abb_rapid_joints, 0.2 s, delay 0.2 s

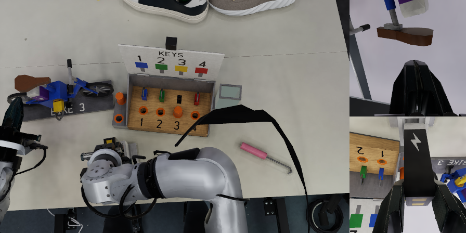R joints -123 -18 92 -9 -5 12 69, 257 91 145, 50 7 -86, -13 99 0, 26. L joints -14 88 -41 4 92 34 6, 359 292 173, 99 -16 0, 16 99 0, 0. Camera 133 -46 835, 27 -1 -96, -3 -100 0
T_ROB_R: MoveAbsJ [-123.2,-18.3,92.0,-8.8,-4.6,11.7,69.2], vmax, fine, tool0;
T_ROB_R: g_MoveTo 26.0;
T_ROB_L: MoveAbsJ [-14.4,87.7,-41.3,3.8,91.7,34.3,6.1], vmax, fine, tool0;
T_ROB_L: g_MoveTo 0.0;

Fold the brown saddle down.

T_ROB_R: MoveAbsJ [-121.5,-18.1,93.6,-10.3,-5.9,13.3,67.5], vmax, fine, tool0;
T_ROB_R: g_MoveTo 0.0;
T_ROB_L: MoveAbsJ [-14.4,87.7,-41.3,3.8,91.7,34.2,6.1], vmax, fine, tool0;
